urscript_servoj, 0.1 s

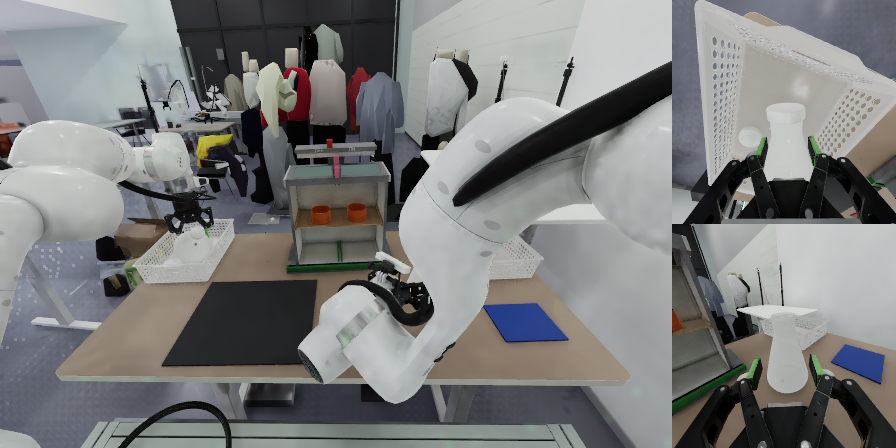R joints 41 17 17 -135 -84 81 153, 455 -204 112, 74 -67 1, -67 -74 1, 72. L joints 1 40 9 -68 -8 101 -12, 708 477 68, -11 -5 -99, 39 -92 0, 64. Camera -102 -43 547, 88 4 -47, 3 -100 -4
servoj([0.7133, 0.2927, 0.2986, -2.3546, -1.4661, 1.4127, 2.6757]) # right
rq_move(31) # right
servoj([0.0120, 0.7069, 0.1554, -1.1896, -0.1356, 1.7712, -0.2179]) # left
rq_move(56) # left

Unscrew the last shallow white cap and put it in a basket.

servoj([0.7021, 0.2584, 0.3068, -2.3479, -1.4380, 1.4510, 2.6448]) # right
rq_move(29) # right
servoj([0.0166, 0.6864, 0.1562, -1.1145, -0.1294, 1.6728, -0.2262]) # left
rq_move(181) # left
